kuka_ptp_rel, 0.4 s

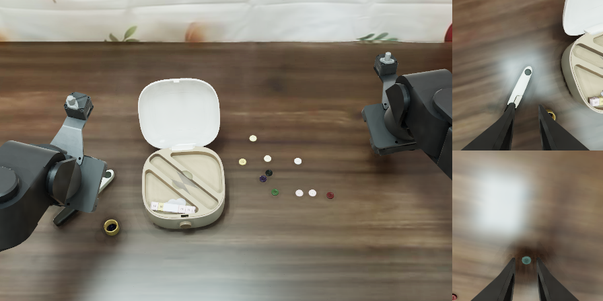R joints -55 30 67 -57 -66 -13 66, 573 -259 19, 17 4 -98, 19 -98 -1, 24. L joints 60 -41 -88 101 77 46 -47, 479 179 74, 41 -11 -90, -26 -96 0, 27. Camera 103 -14 770, 52 0 -85, 0 -100 0

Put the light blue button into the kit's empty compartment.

R: PTP_REL {A1 0.40, A2 -0.32, A3 0.08, A4 0.67, A5 0.07, A6 0.25, A7 -0.65}
R: GRIP(25.3)
L: GRIP(28.0)
